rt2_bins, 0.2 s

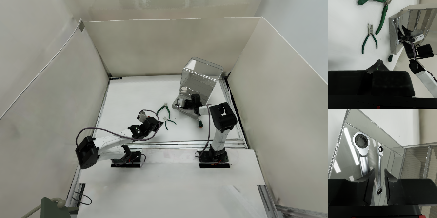R 443 -141 35, 63 54 -55, 74 -20 65, 24. L 210 58 127, 72 -34 -60, 44 -44 78, 0. Camera -182 20 954, 52 2 -85, 0 -100 -2

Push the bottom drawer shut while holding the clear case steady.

0 121 129 150 128 128 126 180 128 128 128 128 128 128 255
